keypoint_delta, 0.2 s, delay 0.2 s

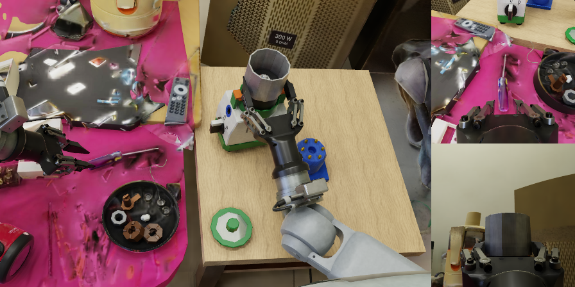R 184 680 562, -31 -34 89, 95 0 32, 75. L -136 828 446, 58 76 28, 44 0 -90, 31. Camera 869, 12 85 51, 99 -14 0

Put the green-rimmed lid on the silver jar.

R502500501479501492519501506 L521480496502502482500501502
